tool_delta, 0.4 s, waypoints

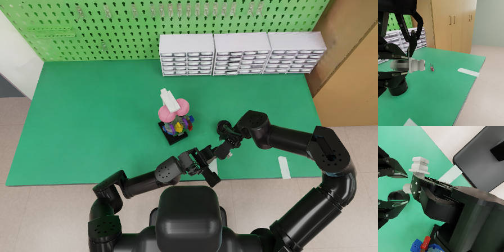R 173 1011 422, -12 98 15, -76 -19 62, 42. L 151 1019 383, 74 50 46, -42 87 -26, 21. Camera 1248, 0 89 45, 100 0 0

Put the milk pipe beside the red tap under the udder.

R499499518500500500501 L500500500500500500487
